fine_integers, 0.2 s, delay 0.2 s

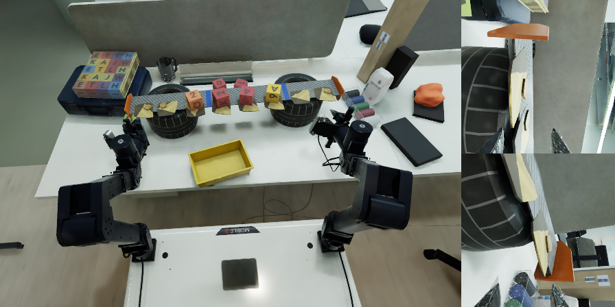R 393 -355 166, 97 8 -22, 23 -28 93, 33. L 393 322 175, 99 6 -14, 14 1 99, 33. Camera -197 9 858, 55 0 -84, -4 -100 -3
39338,-35454,16614,15775,12619,13418,3268,39274,32178,17508,12801,13599,11733,3315

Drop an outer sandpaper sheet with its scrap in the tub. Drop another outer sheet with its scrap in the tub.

41511,-36599,17716,13963,13176,12569,3180,39389,32184,17840,12699,13540,11813,3228
